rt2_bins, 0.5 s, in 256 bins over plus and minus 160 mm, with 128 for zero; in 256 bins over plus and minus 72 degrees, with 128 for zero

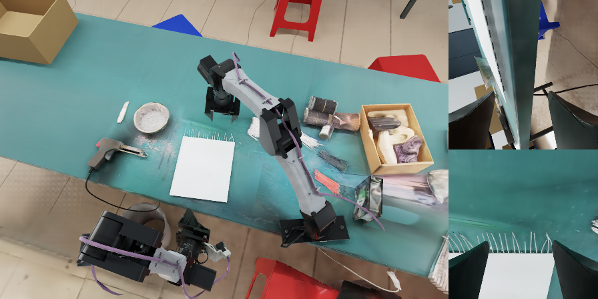R 418 -48 60, 20 -3 -98, -19 -98 -1, 71. L 70 84 1, 86 -31 -41, -39 15 -91, 59. Camera -145 -23 902, 46 -2 -89, -7 -100 -1

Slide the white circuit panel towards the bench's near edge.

0 127 128 128 128 128 128 43 128 128 128 128 128 128 86
